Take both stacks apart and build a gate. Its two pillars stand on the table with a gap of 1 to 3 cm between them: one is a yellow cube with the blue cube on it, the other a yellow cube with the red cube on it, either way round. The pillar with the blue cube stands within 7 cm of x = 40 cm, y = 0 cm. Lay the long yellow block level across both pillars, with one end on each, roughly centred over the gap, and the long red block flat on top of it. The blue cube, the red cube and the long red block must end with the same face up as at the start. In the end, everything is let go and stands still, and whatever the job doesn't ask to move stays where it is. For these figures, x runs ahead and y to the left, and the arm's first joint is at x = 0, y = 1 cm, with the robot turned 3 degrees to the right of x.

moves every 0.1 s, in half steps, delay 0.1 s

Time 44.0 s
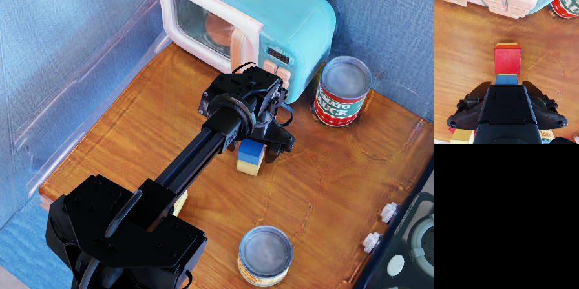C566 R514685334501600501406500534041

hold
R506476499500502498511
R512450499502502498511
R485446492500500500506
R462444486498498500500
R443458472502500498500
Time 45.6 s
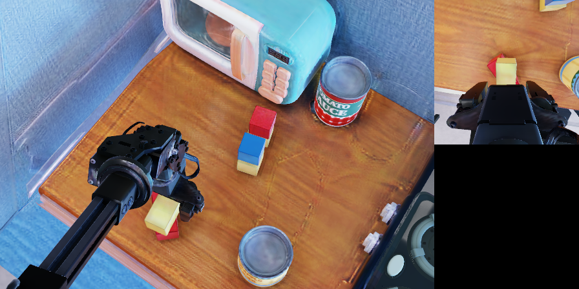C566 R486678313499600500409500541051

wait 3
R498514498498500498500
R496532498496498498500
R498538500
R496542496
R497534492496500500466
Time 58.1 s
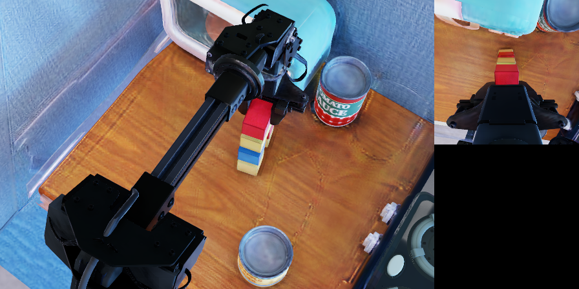C566 R516668339501600501407501536029

R500516498
R500510498
R500506500
R498500500500502502514
R496496500500500500514
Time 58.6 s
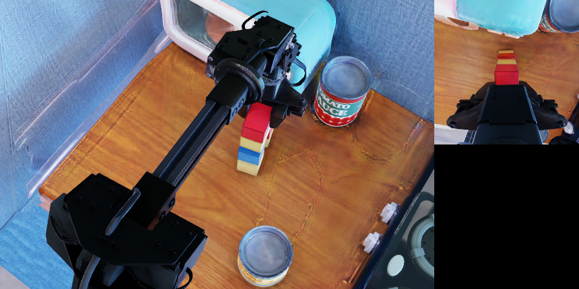C566 R516670339500600500407500536030

R498498500500502500510
hold
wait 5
R502476500502500500510
R504456502506500499510
R500446500504500500506
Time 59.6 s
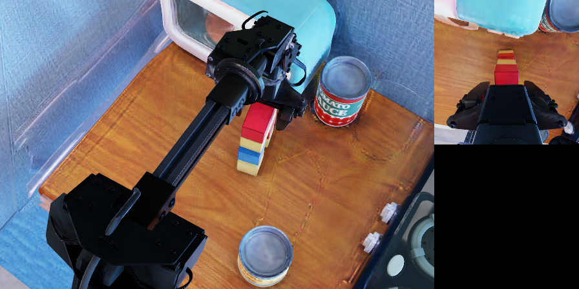C566 R516670339500600500407500536048

R500434498
R483440488502500500500
R465450478498500500500
R467456475
R475462475500500498500
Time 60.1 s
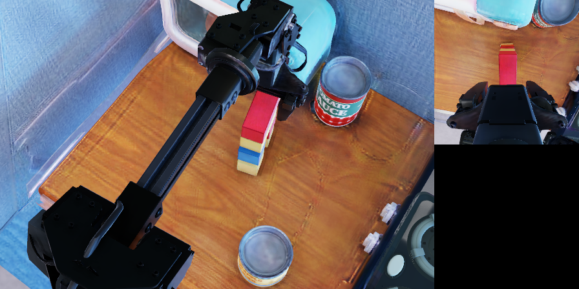C566 R514657336501600501407500537051

R489480489
R500494500
hold
hold
hold
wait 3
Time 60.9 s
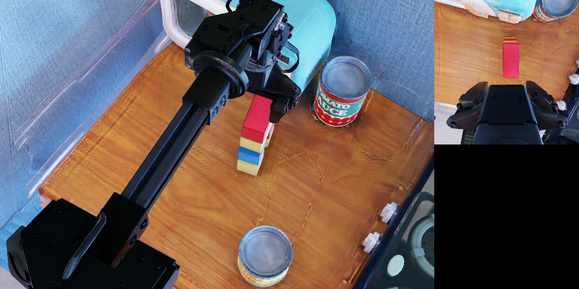C566 R512654334501600501407500536051

hold
hold
hold
hold
hold
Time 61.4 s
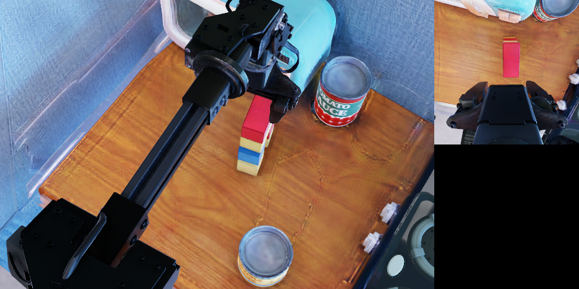C566 R512654334501600501407500536051

hold
hold
hold
hold
hold
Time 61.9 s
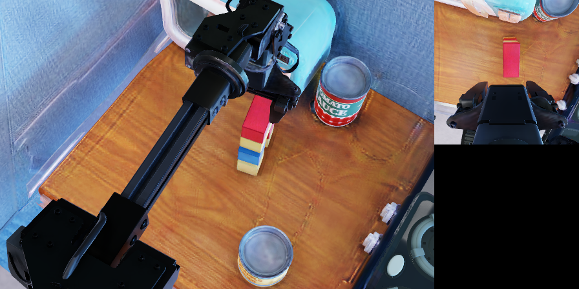C566 R512654334501600501407500536051

done
